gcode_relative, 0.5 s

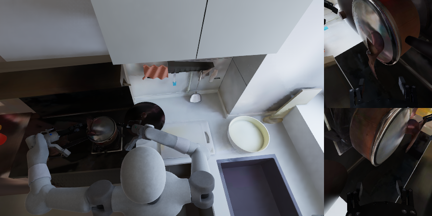R 460 194 172, 49 71 -50, -14 63 76, 70. L 463 485 181, 56 -66 -50, -2 60 -80, 70. Camera -82 -50 1224, 53 -3 -85, -9 -100 -2

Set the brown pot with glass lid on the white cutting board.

T1 G91 G1 X-4.0 Y10.6 Z0.6 A-0.2 B-0.2 C0.0 S70.4
T2 G91 G1 X-6.4 Y8.7 Z-5.9 A0.2 B0.0 C-0.8 S70.6
